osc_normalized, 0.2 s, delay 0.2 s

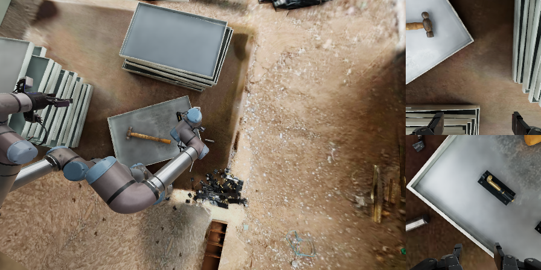R 476 -354 84, 1 -1 -100, 32 95 0, 46. L 376 295 410, 45 -1 -89, 2 100 0, 88. Camera 283 -453 1211, 13 4 -99, 28 -96 0

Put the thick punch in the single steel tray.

[-0.069, -0.154, -0.026, 0.000, -0.003, -0.395, -0.05, 0.000, 0.000, 0.000, 0.000, 0.000, 0.000, -1.00]
